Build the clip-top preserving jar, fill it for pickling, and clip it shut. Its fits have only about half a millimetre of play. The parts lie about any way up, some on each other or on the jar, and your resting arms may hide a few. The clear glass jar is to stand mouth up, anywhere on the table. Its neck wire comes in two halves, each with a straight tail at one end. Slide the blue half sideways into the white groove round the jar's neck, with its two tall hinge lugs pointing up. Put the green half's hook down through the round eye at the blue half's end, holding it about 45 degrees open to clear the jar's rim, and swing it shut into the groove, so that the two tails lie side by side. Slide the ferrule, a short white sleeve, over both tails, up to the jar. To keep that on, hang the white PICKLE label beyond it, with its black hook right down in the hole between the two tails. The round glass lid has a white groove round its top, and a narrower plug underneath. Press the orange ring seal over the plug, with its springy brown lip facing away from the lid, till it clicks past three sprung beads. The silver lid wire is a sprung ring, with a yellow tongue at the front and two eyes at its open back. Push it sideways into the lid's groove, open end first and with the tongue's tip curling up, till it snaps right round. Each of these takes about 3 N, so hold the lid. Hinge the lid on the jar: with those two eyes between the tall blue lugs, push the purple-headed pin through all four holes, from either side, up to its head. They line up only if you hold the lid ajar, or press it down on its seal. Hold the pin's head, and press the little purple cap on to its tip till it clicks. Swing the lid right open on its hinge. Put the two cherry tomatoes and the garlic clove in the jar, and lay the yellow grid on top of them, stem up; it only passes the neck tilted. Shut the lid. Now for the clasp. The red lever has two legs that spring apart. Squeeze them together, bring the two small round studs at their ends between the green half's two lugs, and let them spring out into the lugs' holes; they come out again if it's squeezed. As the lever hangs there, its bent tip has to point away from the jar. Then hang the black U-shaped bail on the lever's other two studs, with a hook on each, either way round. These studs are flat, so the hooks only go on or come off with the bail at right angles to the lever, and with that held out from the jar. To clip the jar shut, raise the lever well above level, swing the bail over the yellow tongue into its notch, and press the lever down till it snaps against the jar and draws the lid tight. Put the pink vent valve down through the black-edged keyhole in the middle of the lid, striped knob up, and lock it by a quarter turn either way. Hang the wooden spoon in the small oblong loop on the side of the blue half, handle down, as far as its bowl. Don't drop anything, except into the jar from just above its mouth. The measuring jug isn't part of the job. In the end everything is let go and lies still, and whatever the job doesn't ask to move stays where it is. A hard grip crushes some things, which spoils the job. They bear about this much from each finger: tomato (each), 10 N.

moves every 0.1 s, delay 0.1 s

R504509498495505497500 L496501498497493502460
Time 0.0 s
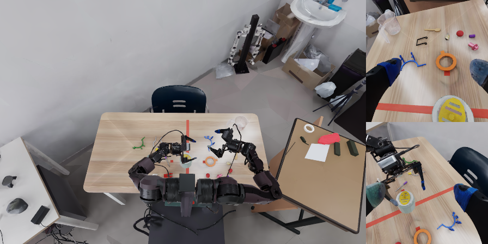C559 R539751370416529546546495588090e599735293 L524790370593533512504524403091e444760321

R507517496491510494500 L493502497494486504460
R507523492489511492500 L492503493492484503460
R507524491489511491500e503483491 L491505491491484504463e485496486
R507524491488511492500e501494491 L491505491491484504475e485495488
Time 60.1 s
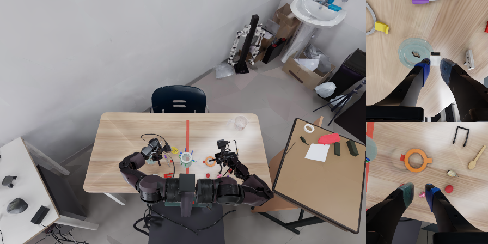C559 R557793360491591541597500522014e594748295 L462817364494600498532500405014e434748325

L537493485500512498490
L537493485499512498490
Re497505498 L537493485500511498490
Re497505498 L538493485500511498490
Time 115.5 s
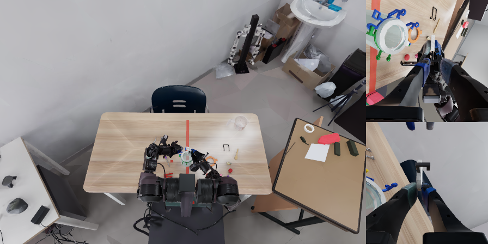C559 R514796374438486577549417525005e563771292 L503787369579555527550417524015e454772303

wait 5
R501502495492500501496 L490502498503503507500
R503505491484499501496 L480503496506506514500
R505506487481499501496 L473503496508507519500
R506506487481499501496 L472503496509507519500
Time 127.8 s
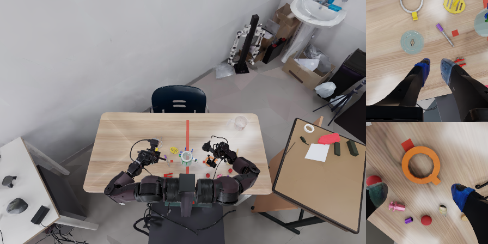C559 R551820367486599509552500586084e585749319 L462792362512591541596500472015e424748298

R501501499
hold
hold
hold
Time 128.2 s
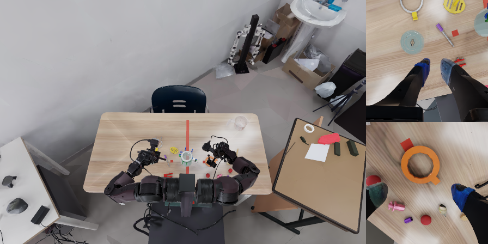C559 R551821367486599509552500586084e585750320 L462792362512591541596500472015e424748298

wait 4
R499512501
R497522501499501500500
R497519499
R497517497
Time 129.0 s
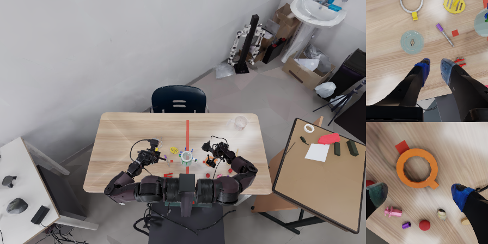C559 R550826368487599508553500585084e583751321 L462792362512591541596500472015e424748298

R498516498
R498516497
R497513497
R498511498
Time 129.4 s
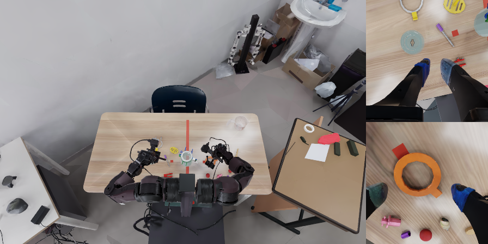C559 R550831368487599509553500585084e580753322 L462792362512591541596500472015e424748298

R498510498
R499509498
R499509497
R499510498e493508498
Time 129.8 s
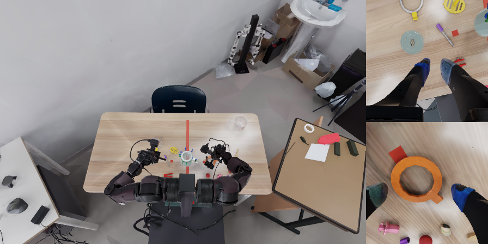C559 R549834369487599509553500585084e578755322 L462792362512591541596500472015e424748298

R499507497e494507497
R498503497
R499501498499500501460
R500501499499500500460
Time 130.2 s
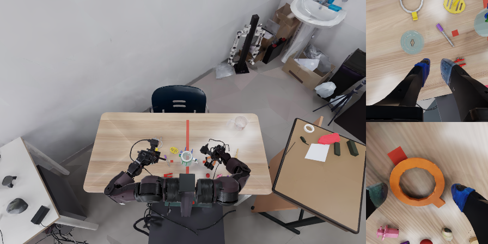C559 R549835368487599508553500585072e577756322 L462792362512591541596500472015e424748298

R500501499500500500460
R500501499500500500460
R500501499500500500460
hold
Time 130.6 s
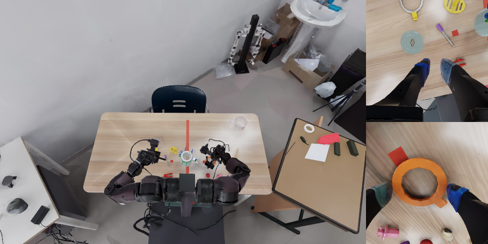C559 R549835368487599508553501585072e577756322 L462792362512591541596500472015e424748298

hold
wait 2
R499486496
R499471494
R499473498
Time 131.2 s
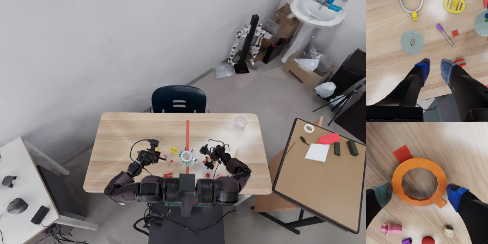C559 R548831366487599506552502585072e579755320 L462792362512591541596500472015e424748298

R497475494503507502490
R491472486504513503490
R492478486502510503490
R488483483502510502490
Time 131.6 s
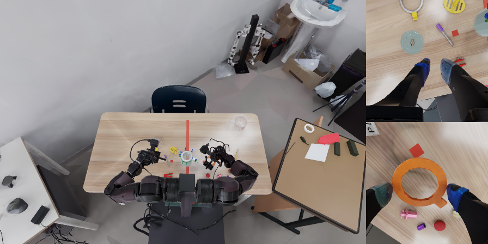C559 R546822362486598511561500579072e584753315 L462792362512591541596500472015e424748298

R484482479503515502490
R485486482502510503490
R482497483500508502490
R477503483499511500490
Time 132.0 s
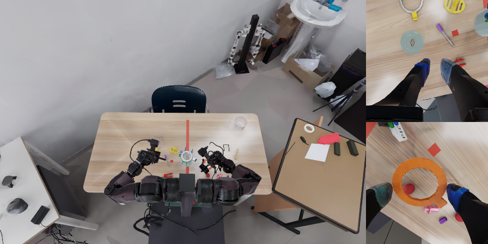C559 R541818355488598517575498567072e585754312 L462792362512591541596500472015e424748298

R470505481498510500490
R466508481498509501490
R467510482499509501490
R468511481498509501490
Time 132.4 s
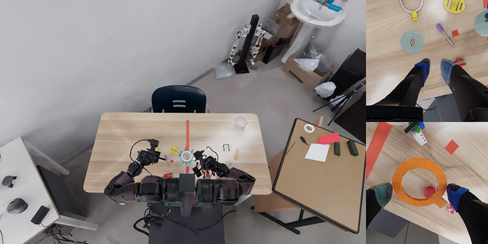C559 R530821349491598517584498554072e580759311 L462792362512591541596500472015e424748298

R478507487498505501490
R483506491499505500490
R486506493500506499490e483513490
R484506490499505500490e482515487
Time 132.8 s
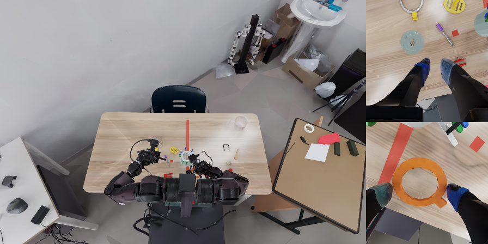C559 R522824344493598518588498548072e574764310 L462792362512591541596500472015e424748298

R486505491498505501490
R490504495499504501490
R493503498500503500490
R494502498500503500490e487508488
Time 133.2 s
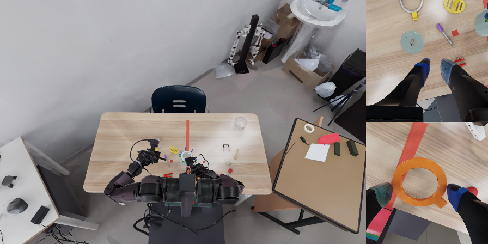C559 R518826341493598516590500543072e569768306 L462792362512591541596500472015e424748298

R493502497e486509485
R492503494498503501490
R493503496498503500490
R496501500
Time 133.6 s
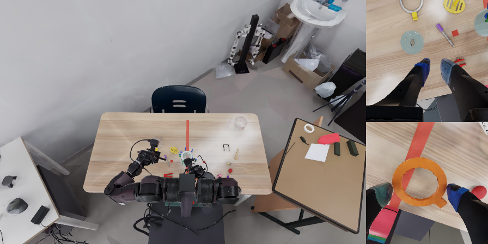C559 R515827340493599516592500540072e565770303 L462792362512591541596500472015e424748298

R498500501e494503494
Re496502494
hold
hold
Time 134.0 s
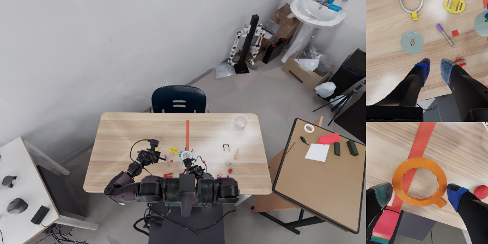C559 R515827340494599516592500539072e563771301 L462792362512591541596500472015e424748298

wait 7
R500506500
R500512500
R500513500
R500511499e491504489
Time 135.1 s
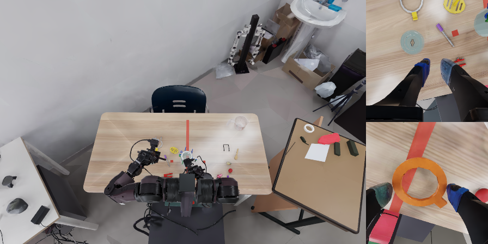C559 R515830340494599516592499539072e562771301 L462792362512591541596500472015e424748298

R499509498e490504488
R499508497
R500507498
R500506500
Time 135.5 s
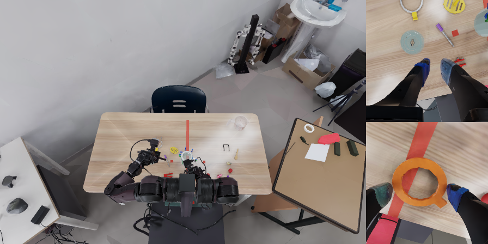C559 R515833340494599515592500539072e560772298 L462792362512591541596500472015e424748298

R500506500
R500506499
R500504499e495502494
R499502498e495501494
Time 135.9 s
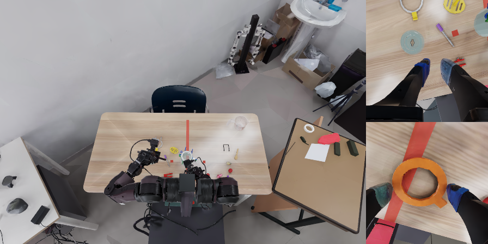C559 R515835340494599516592499540072e559772298 L462792362512591541596500472015e424748298

R499500498499501500514
R500501499500500500511
R500500500500500500508
hold
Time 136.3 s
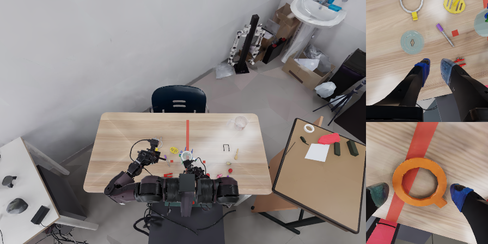C559 R515835340493599516592500539081e558773297 L462792362512591541596500472015e424748298

hold
hold
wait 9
R500497500 L492512501501505499540
R501495499 L484524503501509499540
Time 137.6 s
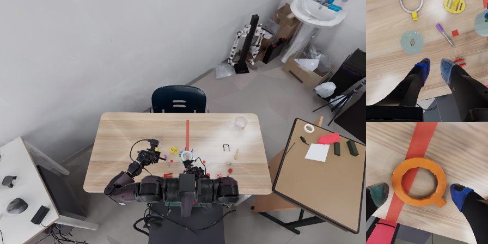C559 R515835340494599515592500539081e558773297 L462793363515589543594500466028e423748297

R501493500 L476531500499507500540
R502493500 L477531500500508499533
R503493500 L477531501500509499521
R503494499 L477530500500507499508
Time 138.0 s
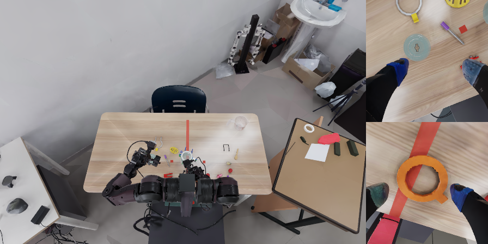C559 R514832340493599515592501540081e559773296 L454804364523588541588499453079e423747295

R505484499e503500494 L477530501501508499500
R508474499e506499494 L477531502501509499500
R508471500 L479530503501508499500
R516474506504502501500 L489515505501503499500
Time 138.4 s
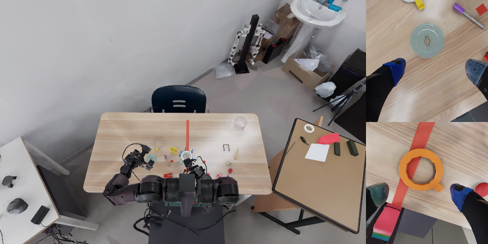C559 R516824339493599514592501540081e561772295 L445816364529588538581499441080e423748295

R524475511506503501500 L497504504
R526478512505504500500 L502499503
R526480512505503501500 L502500502
R527480514505503502500
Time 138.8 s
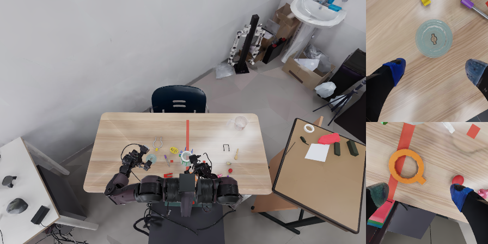C559 R524815343492597521593500536081e567770294 L444817365529587539581499442080e424749296

R530481515505503501500 Le497495503
R529480516505504501500 Le496494503
R530479515506504501500 L497499501
R529479515506503501500 L497498502
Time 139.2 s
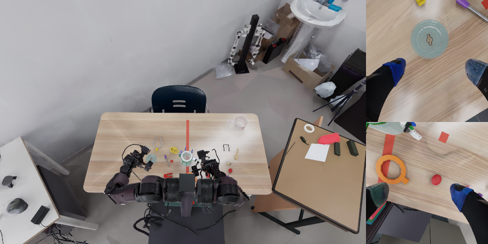C559 R536807349491596528595500531081e575766294 L445818364530588538581498441080e424748297

R530480515505503501500
R529480516505503501500
R528481515506503501500
R518487510504502501500e517486501
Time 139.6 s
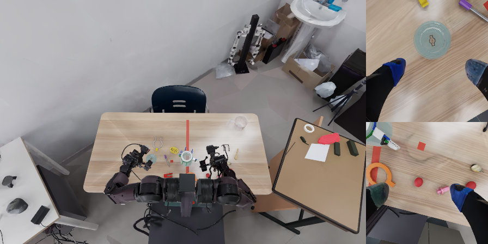C559 R546800354490593535596500527081e581762293 L445817365530587538581498441080e423748297

R515490507503502500500e516486502
R514490507
R514489509503502500500
R511490508503502501500 Le497495503
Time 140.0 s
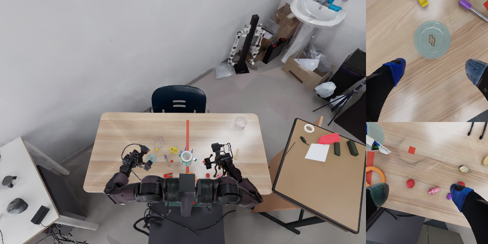C559 R551797357491592537597500524081e586758293 L445817365530587538581498441080e423748297

R510492506 Le497495503
R508494504502500500500e509491500
R507495504e509490501
R507496503501501500500
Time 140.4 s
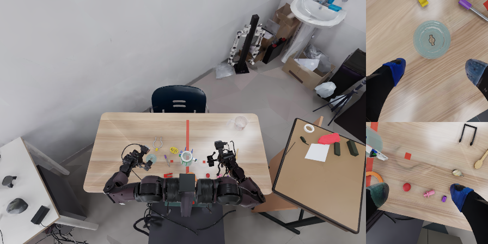C559 R554794359490591540597500524081e588756293 L445817365530587538581498441080e423747298

R507496503
R507496504
R505498502
R502499501
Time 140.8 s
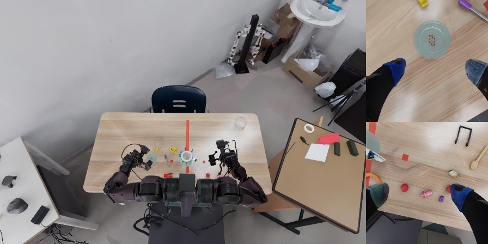C559 R556793359490591540597501523081e589755293 L445817365530587538581498441080e423747298

hold
hold
hold
hold
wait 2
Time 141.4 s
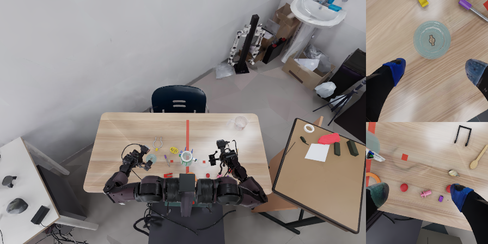C559 R556793359490591540597500523081e589754293 L445817365530587538581498441080e423747298

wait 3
L503510505
L506519509500501501500
L509516508
L511512508
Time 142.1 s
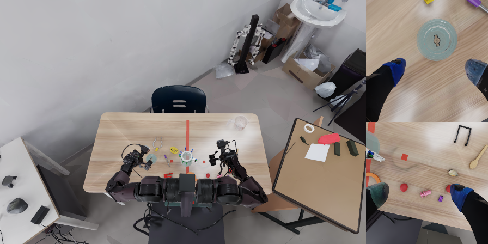C559 R556793359490591540597500523081e589754293 L445822367528588538581499442080e425750300

L508512508
L507513506500502500500
L507510506
L506508505
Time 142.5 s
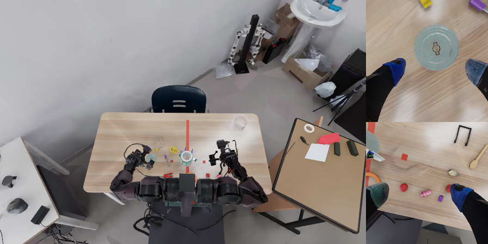C559 R556793359490591540597500523081e589754293 L446827369528588538581500441080e428754303

L506507504
L506507503e502500508
L505507503e502500509
L503506504
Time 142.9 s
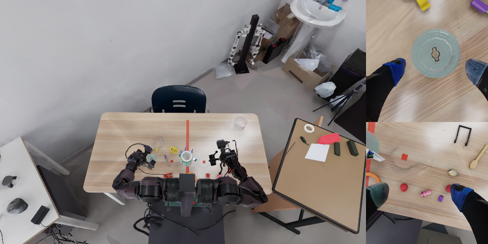C559 R556793359490591540597500523081e589754293 L448830370529588537580499440080e429755305

L502503504
L504502501
L502501500500501500460
L501501499500501500460
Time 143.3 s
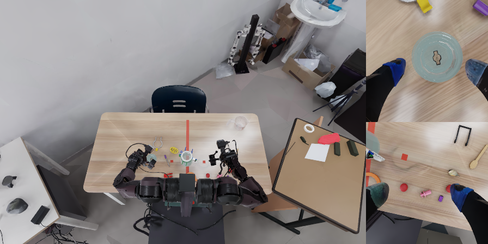C559 R556793359490591540597500523081e589754293 L448830371529588538581499441067e430755306

L502501499499501500460
L502501499499501500460
L501501500500500500460
L501500500500500500460
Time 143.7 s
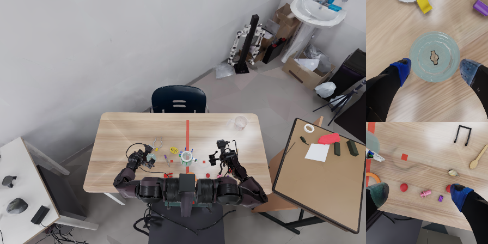C559 R556793359490591540597500523081e589754293 L448830371529588538580499441065e429755306

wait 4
L502487495
R500499500501500500500 L504473492
L514475486501505499490
L519486481501508500490
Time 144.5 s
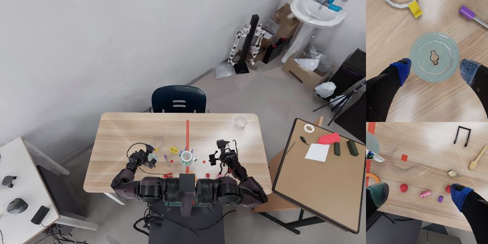C559 R557792360490591541597500523081e589754293 L452823369530587538579500438065e427753304

L521495481500508500490
L524498481500507500490
L526500481500507501490
L530500479500509500490
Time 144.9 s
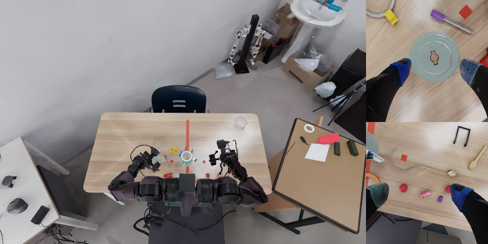C559 R557793360490591541597500523081e589754292 L462822362534587535572500431065e426751300

L531500479500509499490
L533500479500508499490
L533500479500508499490
Re504496501 L534500479500509498490
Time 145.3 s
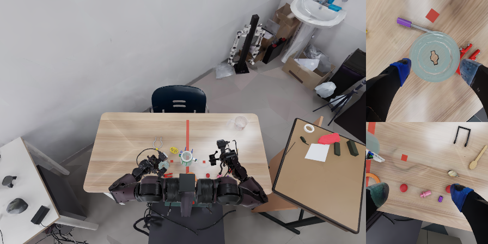C559 R556792360490591541597500523081e589754292 L473823354537588531563500423065e427753299

Re504495502 L534500480501509499490
L534500480501508499490
L535499479500508498490
L535499479500509498490
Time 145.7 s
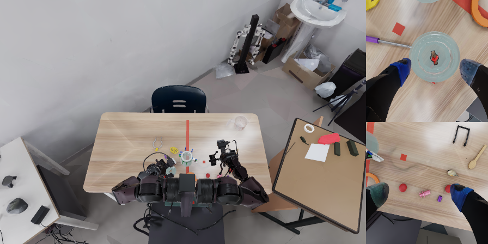C559 R557793359491591541597500523081e590753292 L486823346541587527554501416065e429756298

L534499480500508498490
L521499488500505498490
L519498490500504499490
L518499490501504500490
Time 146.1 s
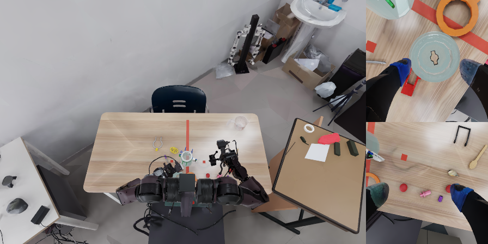C559 R557793359490591541597500523081e590753293 L494824340542588523547501412065e433759298

L522498489501505498490
L518498491500504498490
L513499493500503499490
L511498494
